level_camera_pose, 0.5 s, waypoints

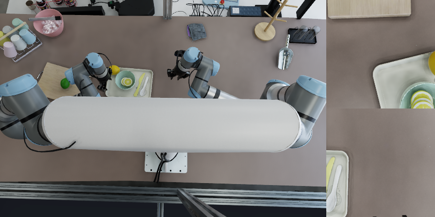R 71 1387 586, -22 98 0, 98 22 -2, 40. L -338 1378 540, 0 100 -1, 33 0 94, 67. Camera 1561, 0 96 27, 100 0 0
R518847396478598500598522498040 L415845385500600499533500594067

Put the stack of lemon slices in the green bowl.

done
